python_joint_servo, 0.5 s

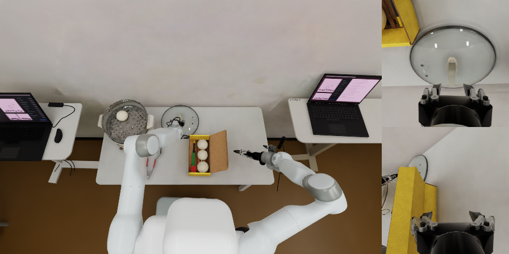R joints 53 30 -139 84 137 -18 -31, 499 -313 125, 37 60 -71, 1 -76 -65, 89. L joints -37 -91 132 -64 14 6 15, 729 92 113, 65 -4 -76, 5 100 -1, 56. Camera 58 -16 1413, 43 1 -90, 3 -100 0
right.servo_j([0.934, 0.528, -2.422, 1.473, 2.386, -0.316, -0.541])
right.gripper.move(0.089)
left.servo_j([-0.649, -1.586, 2.311, -1.118, 0.238, 0.113, 0.267])
left.gripper.move(0.056)

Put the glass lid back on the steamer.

left.servo_j([-0.562, -1.598, 2.315, -0.982, 0.243, 0.067, 0.243])
left.gripper.move(0.055)
